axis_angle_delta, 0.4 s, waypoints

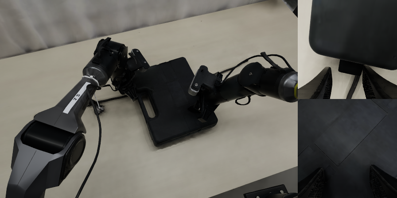R 339 -184 74, 29 37 -88, 80 -60 1, 55. L 459 26 43, 15 -5 -99, -93 -34 -12, 37. Camera 80 27 656, 45 -10 -89, -22 -98 0

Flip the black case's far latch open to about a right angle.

right position: 0.0 0.0 0.5; rotation: -0.05 -1.00 0.02 0.5; gripper: 5.5
left position: -2.8 1.7 0.9; rotation: -0.96 0.13 -0.25 9.1; gripper: 5.0
